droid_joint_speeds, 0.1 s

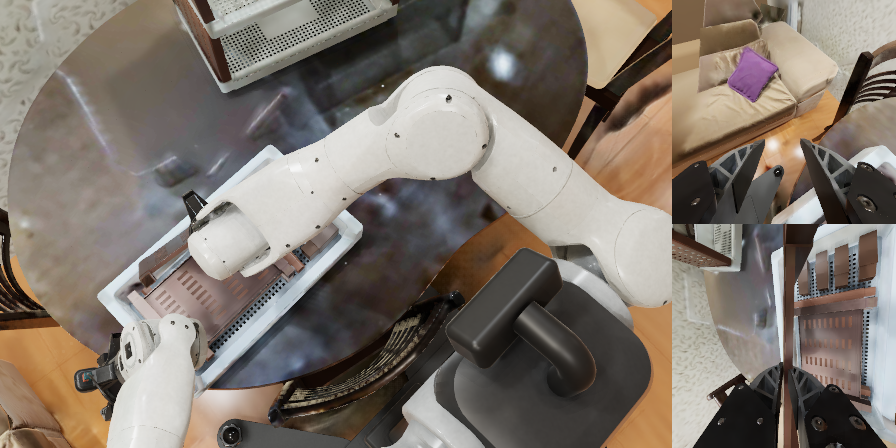R joints 29 -104 -43 -77 -79 -51 3, 499 119 241, 53 -3 -85, -85 6 -53, 3. L joints -3 -22 27 -108 -139 -25 79, 414 416 176, 30 55 -78, 88 -47 0, 43. Camera 72 218 1209, 27 -26 -93, -70 -72 0

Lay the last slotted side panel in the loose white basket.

[0.00, 0.02, 0.00, 0.02, -0.08, 0.00, -0.11, 1.00, 0.00, 0.00, 0.00, 0.00, 0.00, 0.00, 0.00, 0.45]
